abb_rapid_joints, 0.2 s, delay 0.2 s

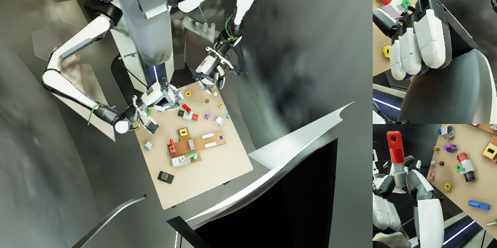R joints -25 -56 60 -59 79 -56, 341 4 247, -16 71 -69, 39 -59 -71, 16, tips 44 94 64, 45 51 70, 22 75 5, 35 74 -9, 46 75 -28. L joints 85 -32 29 20 -71 123, 299 188 108, 32 -4 -95, 15 -99 9, 35, tips 39 -104 73, 39 -44 75, 22 -73 14, 36 -74 -2, 51 -73 -16. Camera 766 -135 1452, -26 10 -96, 37 93 0
T_ROB_R: MoveAbsJ [-25.1,-56.1,59.7,-59.3,79.4,-56.5], vmax, fine, tool0;
T_ROB_R: g_MoveTo 16.0;
T_ROB_R: Set_thumb [43.6,94.1,64.2];
T_ROB_R: Set_index [45.3,51.5,70.1];
T_ROB_R: Set_middle [21.8,74.6,5.2];
T_ROB_R: Set_ring [35.1,74.4,-8.8];
T_ROB_R: Set_little [46.2,74.6,-28.1];
T_ROB_L: MoveAbsJ [85.1,-32.3,28.9,20.3,-71.2,123.3], vmax, fine, tool0;
T_ROB_L: g_MoveTo 35.0;
T_ROB_L: Set_thumb [38.6,-104.3,73.1];
T_ROB_L: Set_index [39.3,-43.6,74.9];
T_ROB_L: Set_middle [22.0,-73.2,13.8];
T_ROB_L: Set_ring [35.5,-74.0,-1.8];
T_ROB_L: Set_little [50.5,-73.1,-16.0];

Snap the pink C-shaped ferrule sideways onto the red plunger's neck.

T_ROB_R: g_MoveTo 0.0;
T_ROB_R: Set_thumb [43.6,94.3,64.3];
T_ROB_R: Set_index [45.3,51.4,70.1];
T_ROB_L: MoveAbsJ [91.8,-43.2,27.8,11.6,-71.7,137.4], vmax, fine, tool0;
T_ROB_L: g_MoveTo 40.7;
T_ROB_L: Set_thumb [38.6,-104.1,73.1];
T_ROB_L: Set_index [39.3,-43.8,74.8];
